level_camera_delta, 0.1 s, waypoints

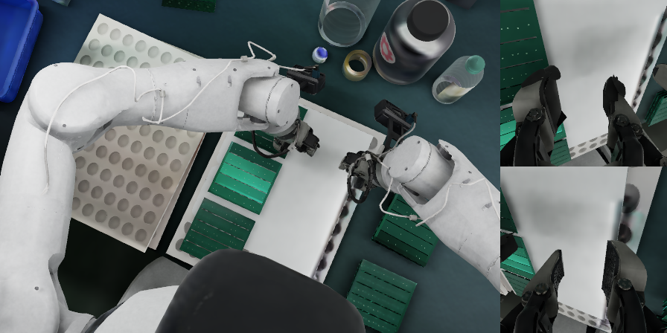R 196 1193 181, -33 93 17, 84 37 -40, 37. L 101 1192 227, 33 93 -16, 84 -37 -40, 38. Camera 1255, 0 99 15, 100 0 0

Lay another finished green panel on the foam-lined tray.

R550500460499497500499 L550500460500499499499
